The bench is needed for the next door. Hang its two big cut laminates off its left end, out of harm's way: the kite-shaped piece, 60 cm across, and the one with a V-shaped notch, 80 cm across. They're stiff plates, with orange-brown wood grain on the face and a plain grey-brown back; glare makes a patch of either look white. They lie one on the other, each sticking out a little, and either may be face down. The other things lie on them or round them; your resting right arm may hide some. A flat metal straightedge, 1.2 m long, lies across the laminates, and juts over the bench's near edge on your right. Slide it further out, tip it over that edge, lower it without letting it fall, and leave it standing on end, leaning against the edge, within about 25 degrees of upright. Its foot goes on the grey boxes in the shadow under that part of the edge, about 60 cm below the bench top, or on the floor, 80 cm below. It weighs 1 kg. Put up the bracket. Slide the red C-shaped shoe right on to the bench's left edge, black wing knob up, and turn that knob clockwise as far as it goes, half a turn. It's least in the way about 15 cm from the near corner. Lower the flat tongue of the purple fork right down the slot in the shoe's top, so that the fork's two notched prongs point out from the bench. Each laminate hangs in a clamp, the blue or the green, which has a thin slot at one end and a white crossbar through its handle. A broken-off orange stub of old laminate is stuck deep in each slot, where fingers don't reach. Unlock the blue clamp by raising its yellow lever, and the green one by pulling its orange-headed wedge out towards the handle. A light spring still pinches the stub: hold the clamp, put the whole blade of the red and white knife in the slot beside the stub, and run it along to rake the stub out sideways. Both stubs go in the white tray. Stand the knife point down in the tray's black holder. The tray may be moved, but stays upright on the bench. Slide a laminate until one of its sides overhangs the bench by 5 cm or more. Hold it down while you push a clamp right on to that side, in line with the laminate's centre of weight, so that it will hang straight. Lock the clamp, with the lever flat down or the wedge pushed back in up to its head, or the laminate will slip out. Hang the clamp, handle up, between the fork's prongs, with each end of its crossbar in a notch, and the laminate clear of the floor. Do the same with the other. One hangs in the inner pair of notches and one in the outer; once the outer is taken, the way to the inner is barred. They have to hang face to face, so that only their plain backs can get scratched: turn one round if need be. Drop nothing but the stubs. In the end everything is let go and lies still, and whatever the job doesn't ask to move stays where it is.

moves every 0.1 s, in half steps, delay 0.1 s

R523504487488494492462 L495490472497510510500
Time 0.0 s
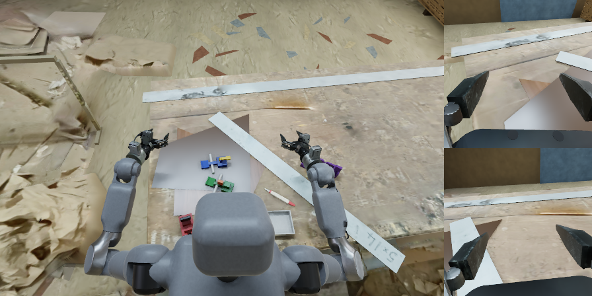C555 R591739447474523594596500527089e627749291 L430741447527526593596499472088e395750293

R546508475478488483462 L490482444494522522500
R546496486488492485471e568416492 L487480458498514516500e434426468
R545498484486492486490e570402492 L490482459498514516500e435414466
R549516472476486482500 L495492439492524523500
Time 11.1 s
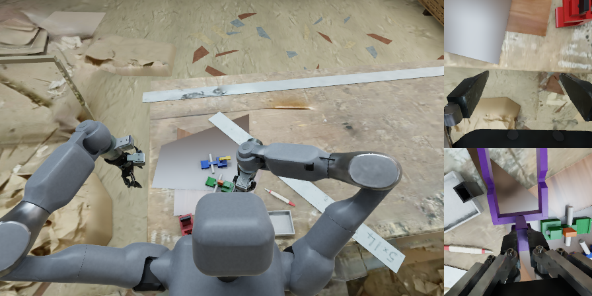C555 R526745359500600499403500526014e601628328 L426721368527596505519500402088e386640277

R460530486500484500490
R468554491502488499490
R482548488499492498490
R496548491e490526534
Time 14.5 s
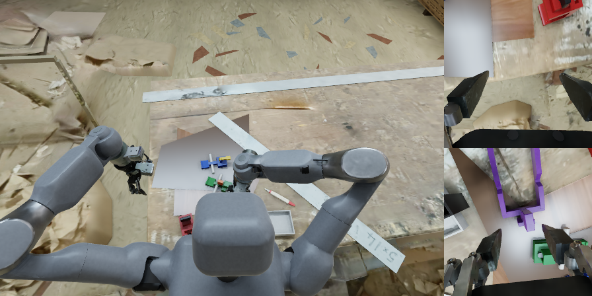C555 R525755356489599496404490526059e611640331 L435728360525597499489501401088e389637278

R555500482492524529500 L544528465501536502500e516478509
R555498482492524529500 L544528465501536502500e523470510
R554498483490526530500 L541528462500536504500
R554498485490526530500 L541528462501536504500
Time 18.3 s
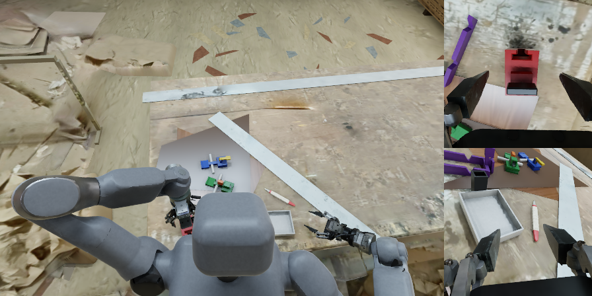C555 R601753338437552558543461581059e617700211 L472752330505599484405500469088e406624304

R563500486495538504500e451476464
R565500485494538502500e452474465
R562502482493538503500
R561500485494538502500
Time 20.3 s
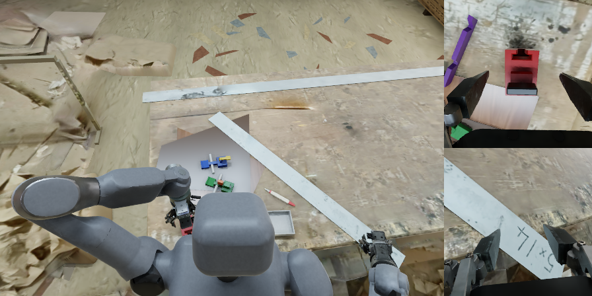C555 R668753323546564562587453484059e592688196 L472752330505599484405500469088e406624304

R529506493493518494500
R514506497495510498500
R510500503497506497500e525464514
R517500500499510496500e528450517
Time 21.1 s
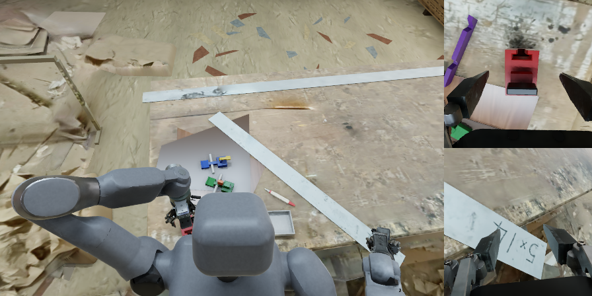C555 R676753321559564550580448472059e602679201 L472752330505599484405500469088e406624304

R511502496495506498500
R508500499497504497500
R504502500e512472515
Re509470512
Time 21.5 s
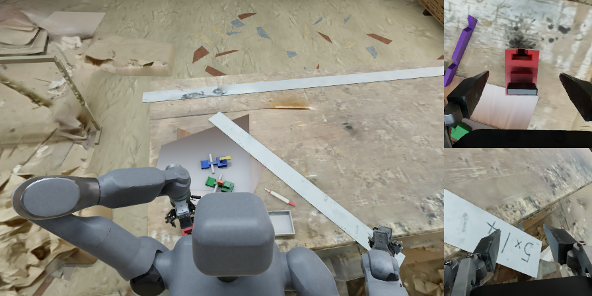C555 R678753321562563547579446470059e605674204 L472752330505599484405500469088e406624304

hold
hold
hold
hold
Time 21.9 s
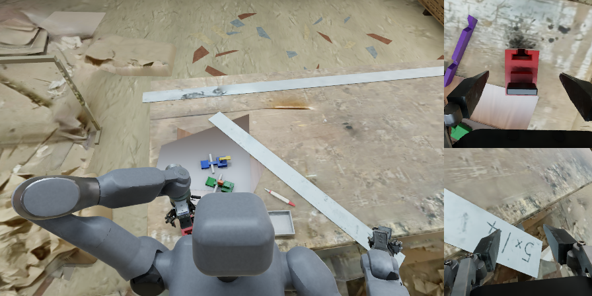C555 R678754320561564546579446471059e606671205 L472752330505599484405500469088e406624304

hold
R497512493496498484481
R495524483490498470481
R478546478486496471486e539470532
R479546480488496470500e555472545
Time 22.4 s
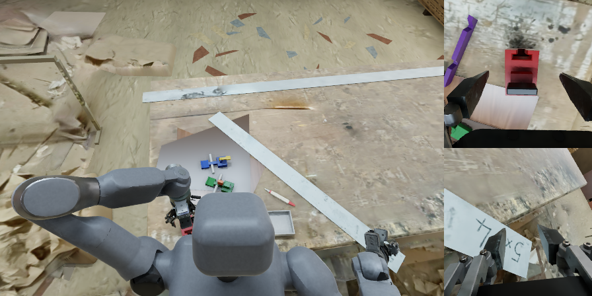C555 R679755318573552545566430473041e610671207 L472752330505599484405500469088e406624304

R480552471484496470500
R479554474484496470500
R481550475486496469500
R483550474486496471500e572544555
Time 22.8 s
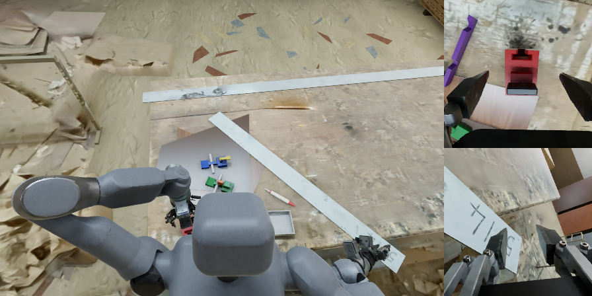C555 R678762313584535542546413482041e621673216 L472752330505599484405500469088e406624304

R486550475486496469500e567554555
R485548478485496467500
R487550477486496469500
R487548479487496468500
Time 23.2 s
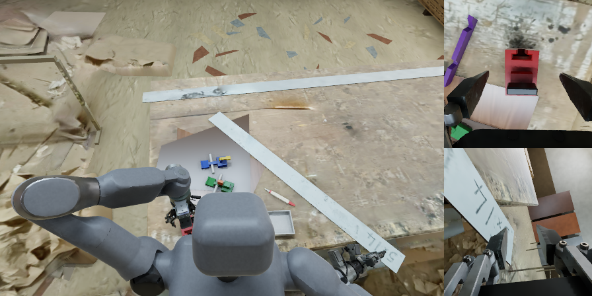C555 R676769308589518541523403492041e630687222 L472752330505599484405500469088e406624304

R491546478487496467500e474610474
R492546480487498467500e441616448
R517556484493504481500
R539560506497502493500
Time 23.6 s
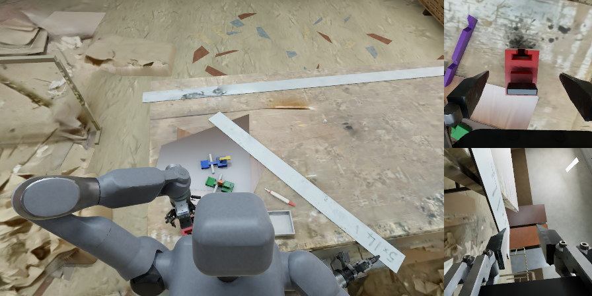C555 R676778304591502542502400500041e626704220 L472752330505599484405500469088e406624304

R535540516e479554496
R538520519e475538486
R546506512
R542496520
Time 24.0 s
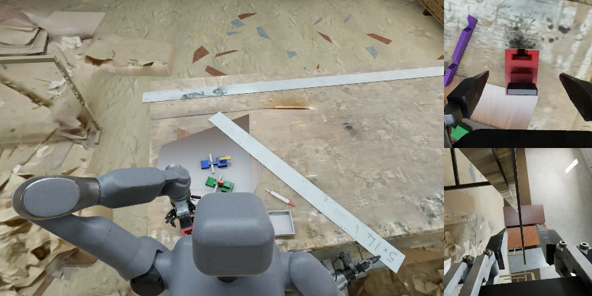C555 R684783308590501543500400501041e623712219 L472752330505599484405500469088e406624304

R522498513e490514496
R519498510e483516490
R521500504
R521498509
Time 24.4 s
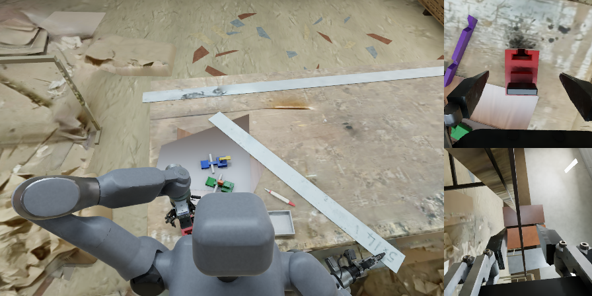C555 R689783310590500543500400501041e623713219 L472752330505599484405500469088e406624304

R516500509
R516500509
R514500507e493510499
R514500507e492512497
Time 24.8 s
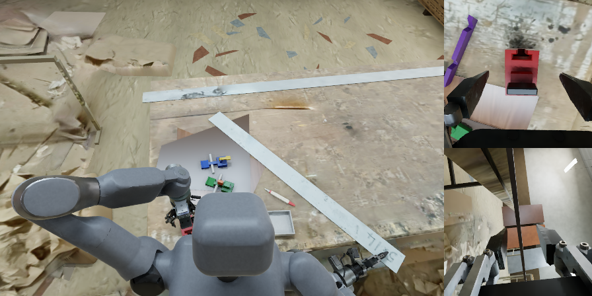C555 R692783312590500543500400501041e624714220 L472752330505599484405500469088e406624304

R515500505
R509500505
R501500504
hold
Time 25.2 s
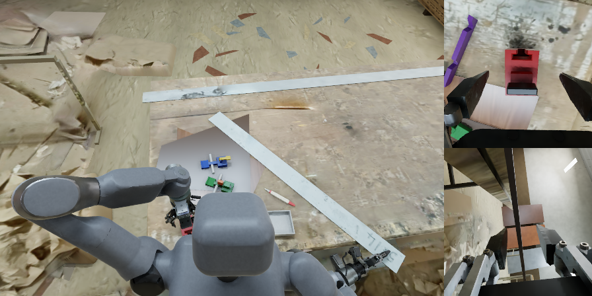C555 R694783312590500543500400501041e623715220 L472752330505599484405500469088e406624304

hold
R499500503500500500460
R498500501500500500460
R500500500500500500471
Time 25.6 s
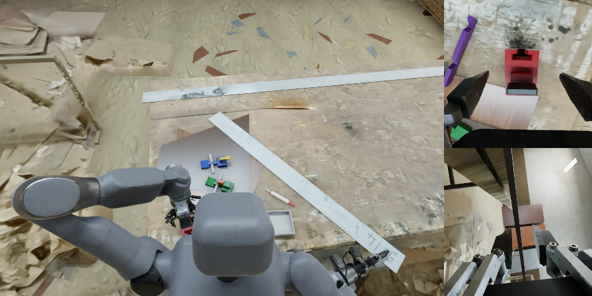C555 R694783313590500543500400500009e623715220 L472752330505599484405500469088e406624304

R500500500500500500491
hold
R500496500
R500496500
R501496502
R501496502
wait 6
R522496478
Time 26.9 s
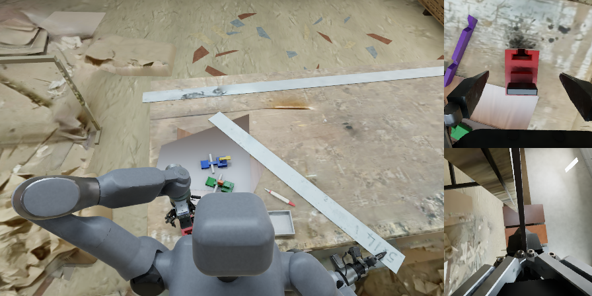C555 R693783312590501543501400501003e623714220 L472752330505599484405500469088e406624304

R541498458
R539502457
R541502456
R547500451
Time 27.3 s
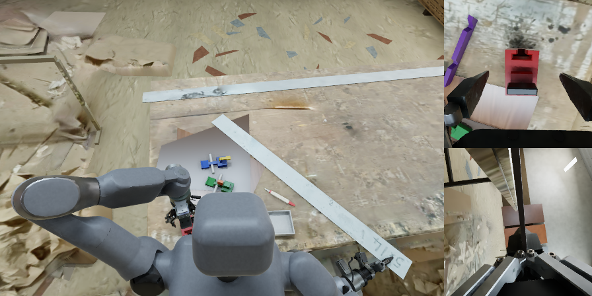C555 R700783306590500543500400500003e623711219 L472752330505599484405500469088e406624304

R541498458
R541500456
R547500451
R541500456
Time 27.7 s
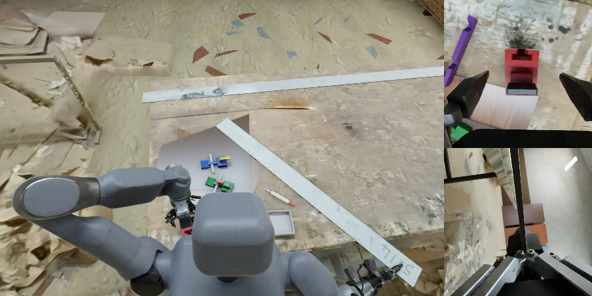C555 R709783297590500543501400500003e623708218 L472752330505599484405500469088e406624304

R542498455
R547500451
R541498456
R542498455
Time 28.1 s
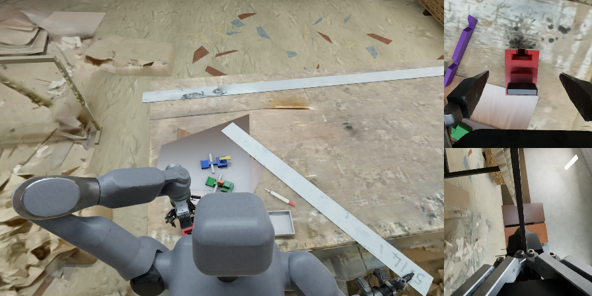C555 R716783289590500543500400500003e624705217 L472752330505599484405500469088e406624304

R549498450
R541498456
R542498453
R549500450
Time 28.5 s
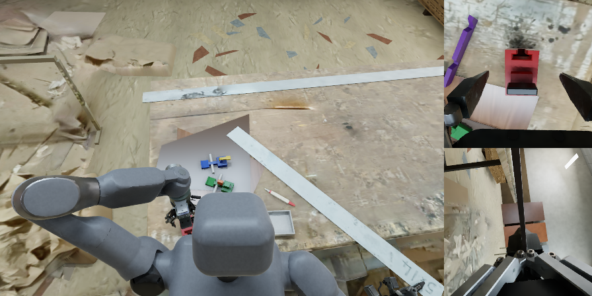C555 R724783282590501543501400500003e624704217 L472752330505599484405500469088e406624304

R542498455
R542496455
R549498450
R541496456
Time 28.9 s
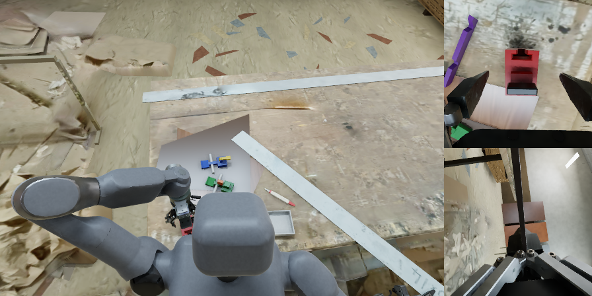C555 R732783273590500544501400500003e624704218 L472752330505599484405500469088e406624304

R541498456
R547500451
R541498456
R542498453
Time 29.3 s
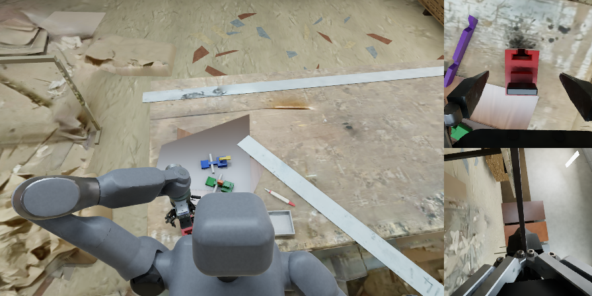C555 R740783265590500543500400500003e625706219 L472752330505599484405500469088e406624304

R549498450
R542496455
R542496453
R549498450
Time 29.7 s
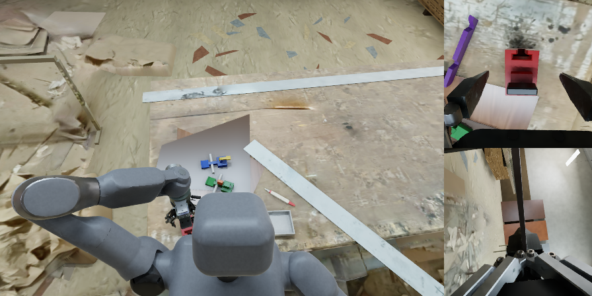C555 R748783258590501544501400500003e626710221 L472752330505599484405500469088e406624304

R541496456
R541494456
R541496458
R541494456
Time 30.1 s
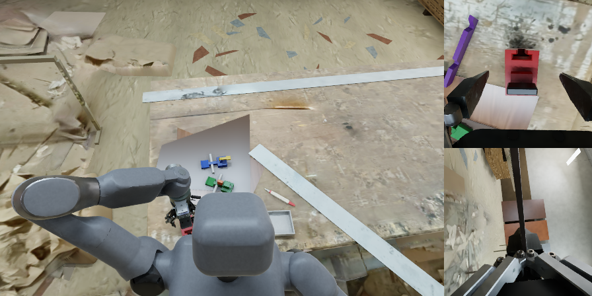C555 R756784250590501544501400500003e627715224 L472752330505599484405500469088e406624304

R525494471
R523496476
R523496476
R522494474
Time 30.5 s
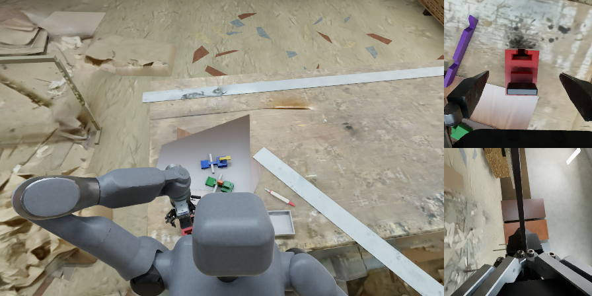C555 R760784245590501544501400500003e627720227 L472752330505599484405500469088e406624304

R520494479
R517494483
R515494483
R515494483
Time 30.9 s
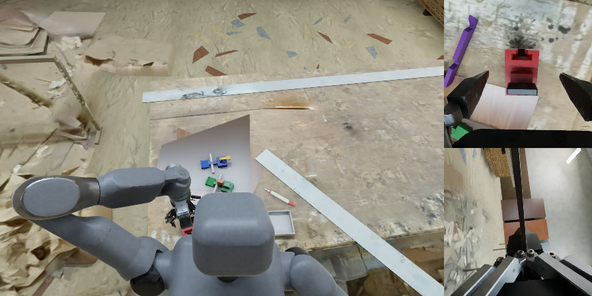C555 R763784242590501543501400501003e628725231 L472752330505599484405500469088e406624304

R516494485
R514494486
R509494490499502498524
R506494493499502498524
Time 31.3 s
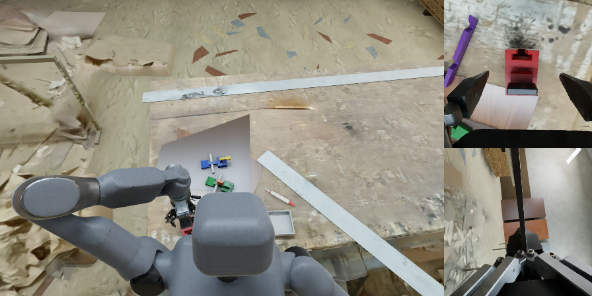C555 R764783241590500543500400500006e628728233 L472752330505599484405500469088e406624304

R503496497500502500519
R501504497501500502506
R499506498
R500506496
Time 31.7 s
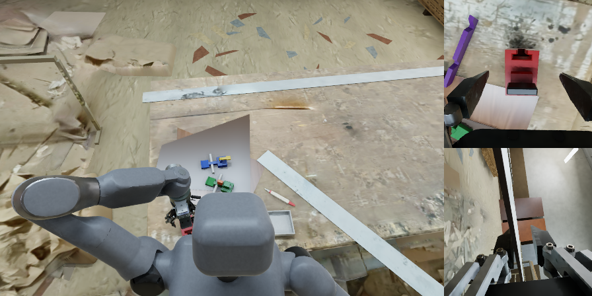C555 R765782240590499543499400499026e628728234 L472752330505599484405500469088e406624304

R499506498
R499506498
R500506500
R500506500
R500506500
R499506498
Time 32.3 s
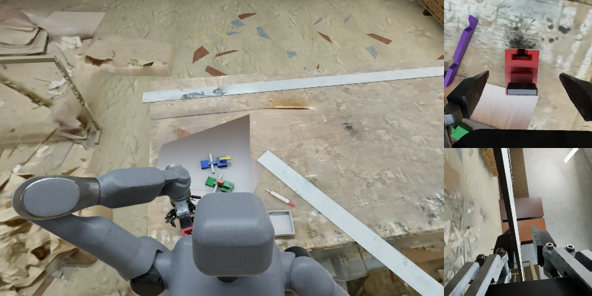C555 R765782240590500543500400500026e628728234 L472752330505599484405500469088e406624304

hold
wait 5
R478500522500498500500
R458500545500496500500
R453504549499492503500
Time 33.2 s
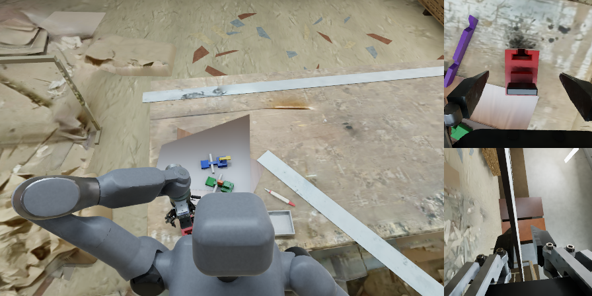C555 R762782244590499543499400500026e628723230 L472752330505599484405500469088e406624304

R453504549501492502500
R451500550500492500500
R456502546501494502500
R455502544501494502500
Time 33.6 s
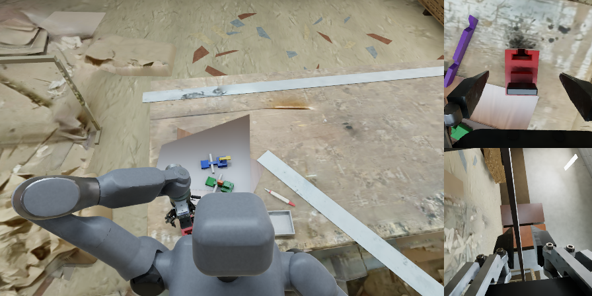C555 R753783253588500548500400500026e627714224 L472752330505599484405500469088e406624304

R449500550500492500500
R456500546500494500500
R456500546500494500500
R451500550500494500500e489480483
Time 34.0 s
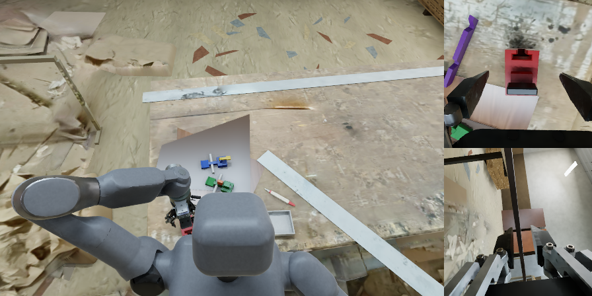C555 R744783263586500551499400500026e626709221 L472752330505599484405500469088e406624304

R455500544501494502500e489484483
R455498544503494501500
R451498550500494500500
R456500546500494500500
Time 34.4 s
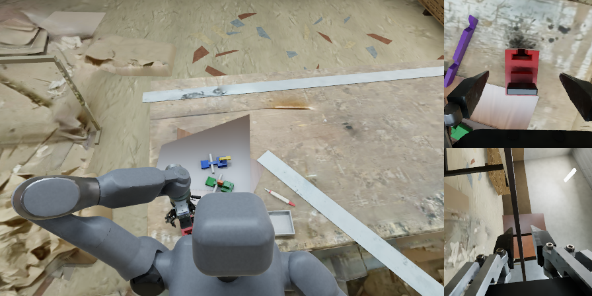C555 R735783272584500555500400500026e625706219 L472752330505599484405500469088e406624304

R456498546500492500500
R453498549500492500500
R456498546
R456498546500494500500
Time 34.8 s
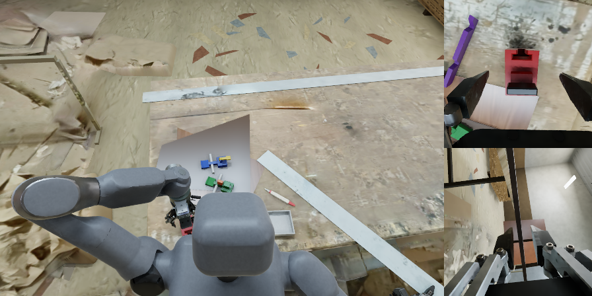C555 R726783281581500558500400500026e625703218 L472752330505599484405500469088e406624304

R451498550500492500500
R456498546500494500500
R455498548500494500500
R450498552500492500500
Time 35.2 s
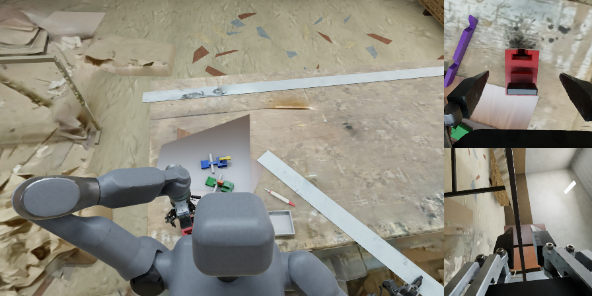C555 R717783290579500562500400501026e625702218 L472752330505599484405500469088e406624304

R455500548500494500500
R456500546500494500500
R450498552502492499500
R455498548502494499500
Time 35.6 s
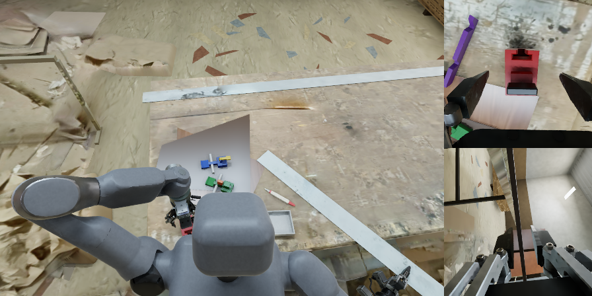C555 R708783300576500565500400501026e626701219 L472752330505599484405500469088e406624304

R455500550500494500500
R453498551500492500500
R455498548503492501500
R472498528
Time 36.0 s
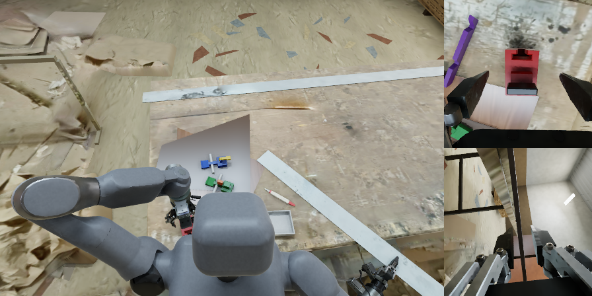C555 R700783309573500568500400500026e626702219 L472752330505599484405500469088e406624304

R479498523
R479498523499498498500
R476498527
R480498521500496500500
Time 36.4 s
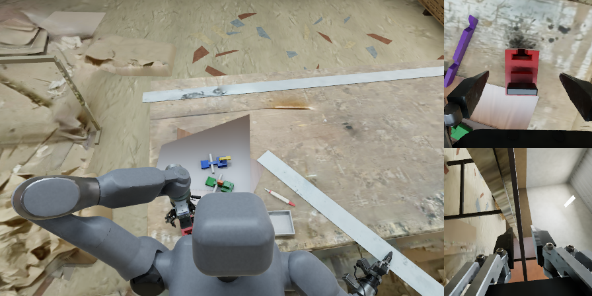C555 R696783313572500569500400501026e627703220 L472752330505599484405500469088e406624304

R483498517
R486498514
R488498513
R487498516500498500500
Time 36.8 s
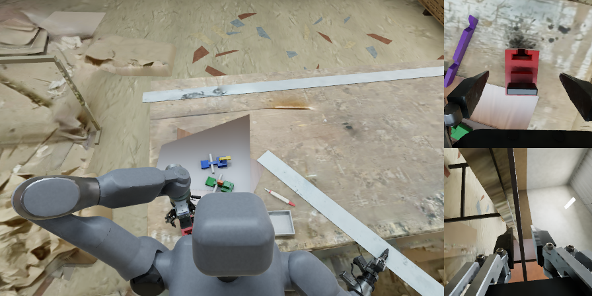C555 R693783315572500570500400500026e627703220 L472752330505599484405500469088e406624304

R486498514
R491498510
R496500506500498500474
R497500503499498498474
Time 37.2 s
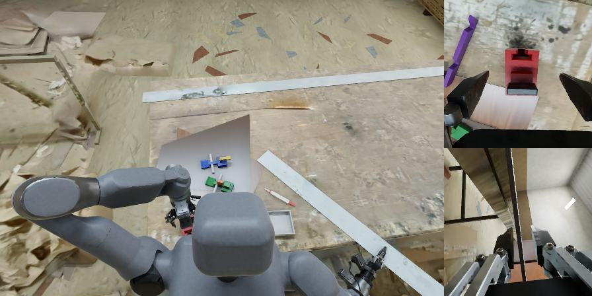C555 R692783317571501570500400500017e627703221 L472752330505599484405500469088e406624304

R499500503499498498484e493506494
R499494503e493506494
R499494503
R499494503
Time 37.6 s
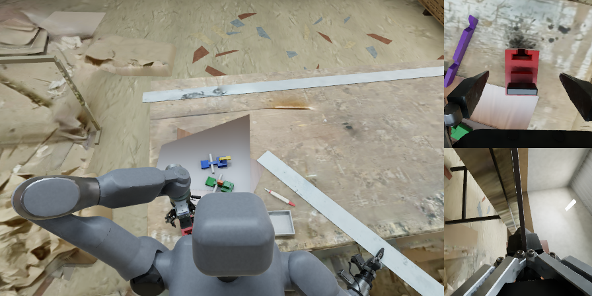C555 R692783317571501571500400501003e627704220 L472752330505599484405500469088e406624304

R499494503
R499494503
R499496503
R499496503
R501496502
R501496502
R499496503
R499496503
R501496502
R501496502
R499496503
R499496503
R501496502
R524496495502500499498
R549496487504502499498
R567496480
R571496478502504499498
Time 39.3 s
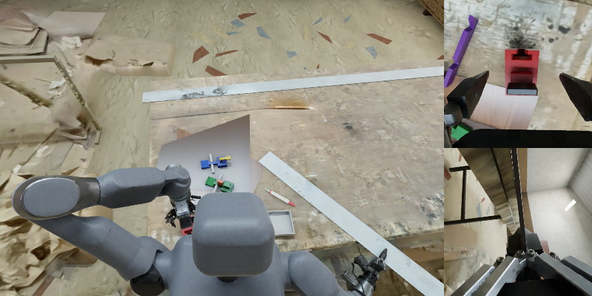C555 R698783315570500571500400500003e627704221 L472752330505599484405500469088e406624304

R569496479502504499498
R569496479
R567498478504506500498
R564498477506506500498
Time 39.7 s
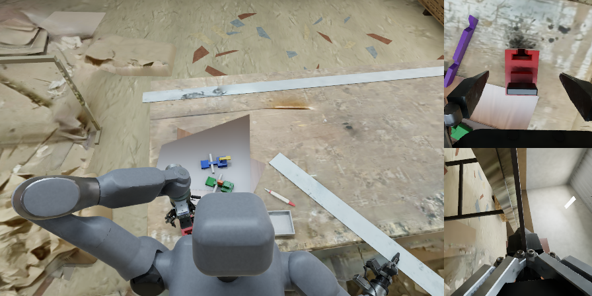C555 R710784311571500570501400499003e628706222 L472752330505599484405500469088e406624304

R552502473509508501498
R541506469509510501498
R526512464514514503498
R518516458516516502498
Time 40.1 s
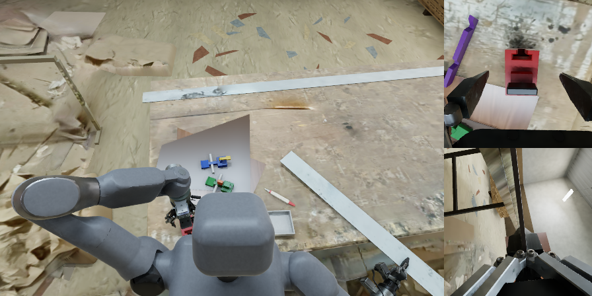C555 R718785306576497565502400493003e627711223 L472752330505599484405500469088e406624304

R506520461517518504498
R501522465517520506498
R494524470520520507498
R487526473520520507498
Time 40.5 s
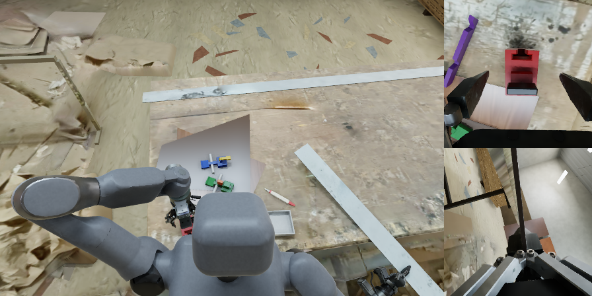C555 R718790298583493555504402481003e622719221 L472752330505599484405500469088e406624304

R483526479520520507498
R481526484520520507498
R477526492521520509498
R477526496521518509498
